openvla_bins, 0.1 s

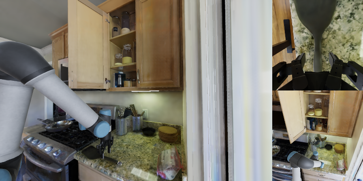R -210 437 624, 1 100 0, 45 0 89, 52. Camera 476, -2 -100 0

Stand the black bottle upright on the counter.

129 108 132 133 132 132 156
